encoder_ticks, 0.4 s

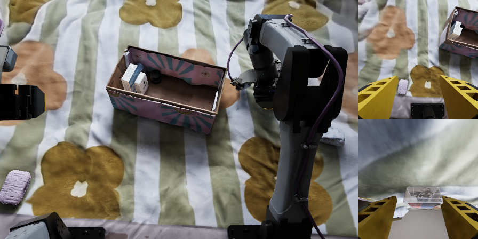R joints 0 138 111 -80 28 -66, 400 -326 67, -24 -47 -85, 93 -35 -7, 77. L joints 16 67 73 -70 8 14, 255 302 261, 47 0 -88, 0 -100 1, 74. Camera -6 -9 704, 45 -4 -89, -1 -100 3
2050,3613,3313,1143,2366,1295,77,2234,2805,2884,1254,2136,2209,74

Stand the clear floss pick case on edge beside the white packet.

2052,3614,3308,1167,2365,1296,65,2234,2805,2884,1254,2136,2209,73
